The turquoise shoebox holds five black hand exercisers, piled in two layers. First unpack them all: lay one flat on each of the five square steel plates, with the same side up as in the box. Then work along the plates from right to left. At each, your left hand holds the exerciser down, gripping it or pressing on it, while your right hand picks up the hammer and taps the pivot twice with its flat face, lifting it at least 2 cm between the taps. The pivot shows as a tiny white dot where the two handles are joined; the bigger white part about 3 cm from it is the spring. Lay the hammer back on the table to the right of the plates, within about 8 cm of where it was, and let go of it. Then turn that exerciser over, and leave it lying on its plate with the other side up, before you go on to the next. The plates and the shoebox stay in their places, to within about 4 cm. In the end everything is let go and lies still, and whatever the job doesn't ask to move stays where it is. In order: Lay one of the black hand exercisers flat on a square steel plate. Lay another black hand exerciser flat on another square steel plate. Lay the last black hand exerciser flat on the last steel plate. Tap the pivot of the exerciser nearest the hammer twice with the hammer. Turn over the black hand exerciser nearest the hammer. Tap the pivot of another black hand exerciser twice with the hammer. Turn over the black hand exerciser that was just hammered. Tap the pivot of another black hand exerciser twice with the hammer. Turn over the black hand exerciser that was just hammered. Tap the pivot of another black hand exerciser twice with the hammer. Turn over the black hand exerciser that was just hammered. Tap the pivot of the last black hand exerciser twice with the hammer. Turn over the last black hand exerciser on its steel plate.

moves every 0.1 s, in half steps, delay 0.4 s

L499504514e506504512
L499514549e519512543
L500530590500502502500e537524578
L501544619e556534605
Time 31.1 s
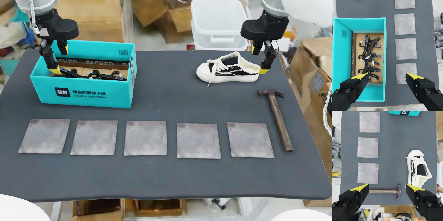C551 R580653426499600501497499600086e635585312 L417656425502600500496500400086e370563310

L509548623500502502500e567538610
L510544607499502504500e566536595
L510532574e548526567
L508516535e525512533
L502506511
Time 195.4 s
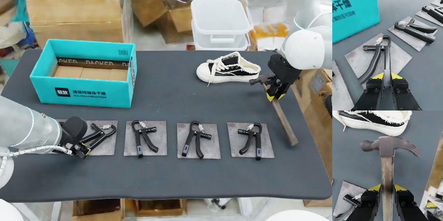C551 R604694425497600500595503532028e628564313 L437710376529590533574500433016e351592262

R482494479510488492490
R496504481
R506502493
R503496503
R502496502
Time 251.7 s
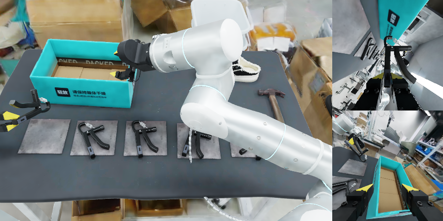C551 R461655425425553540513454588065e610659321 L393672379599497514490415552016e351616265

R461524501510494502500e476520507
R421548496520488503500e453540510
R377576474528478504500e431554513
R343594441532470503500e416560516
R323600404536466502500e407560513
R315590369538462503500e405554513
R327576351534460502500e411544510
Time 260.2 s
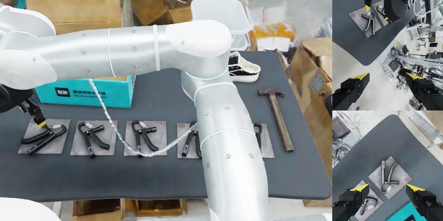C551 R398683390500600500426500567085e523599366 L349643352537579451561439449085e369549286

hold
hold
hold
hold
hold
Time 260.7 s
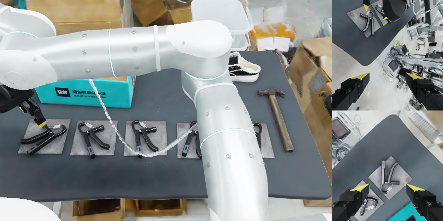C551 R399683390500600500426500567085e523599366 L349644351537578450560439448085e369549286

hold
hold
hold
hold
hold
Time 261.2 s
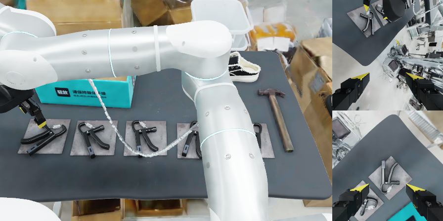C551 R399683390500600500426500567085e523600366 L349644351537578450560439448085e369549286

hold
hold
hold
hold
hold
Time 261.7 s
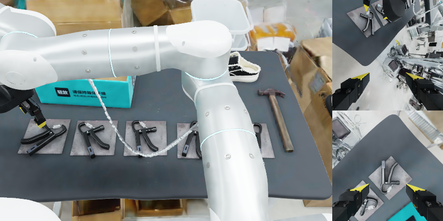C551 R399683390500600500426500567085e523600366 L349644351537578450560439448085e369549286

done
